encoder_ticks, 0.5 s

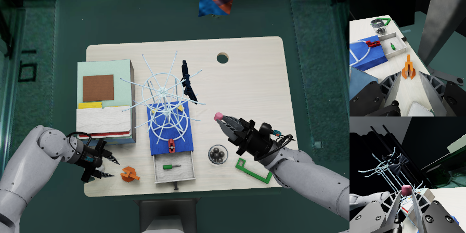R joints -64 -23 1 -85 110 -37 60, 338 -178 311, 60 79 11, 67 -42 -61, 21. L joints 78 -49 -48 -68 5 -29 -71, 232 165 93, -29 -64 -71, -91 41 0, 39. Camera 149 -38 1163, 23 -1 -97, -5 -100 0
1317,1788,2060,1085,3303,1622,2733,21,2939,1495,1505,1276,2109,1722,1240,39

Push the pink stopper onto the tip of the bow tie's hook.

1343,1702,2167,1172,3493,1727,2901,0,2939,1495,1505,1276,2109,1722,1240,40
